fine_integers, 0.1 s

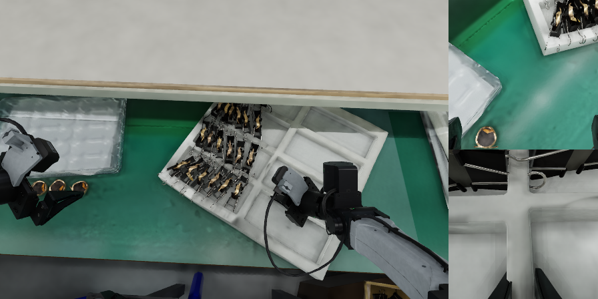R 285 -105 35, 34 61 -72, 87 -50 -1, 16. L 256 345 212, 44 -46 -77, -71 -70 1, 98. Camera 112 23 708, 40 2 -92, 5 -100 0
28521,-10450,3491,-22562,-13021,-9063,1564,25635,34504,21231,25116,-10429,9016,9761

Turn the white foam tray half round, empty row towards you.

31013,-11576,5930,-24090,-11152,-9973,0,25619,34511,21227,25115,-10430,9015,9812
